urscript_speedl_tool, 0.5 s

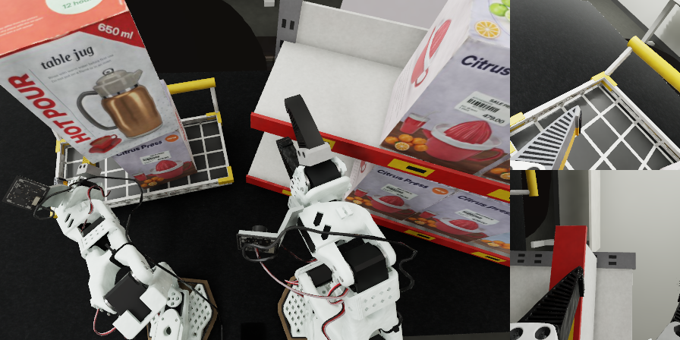R 38 273 173, -38 14 91, -1 -99 14, 60. L -317 442 198, -69 32 65, 56 -35 75, 73. Camera 563, 0 91 42, 100 0 0

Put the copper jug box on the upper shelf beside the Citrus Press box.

speedl(in_tool([0.088, 0.029, 0.097, -0.20, 0.36, -0.12]), a=5) # right
rq_move(79) # right
speedl(in_tool([0.121, 0.041, -0.099, -0.08, 0.16, -1.30]), a=5) # left
rq_move(84) # left
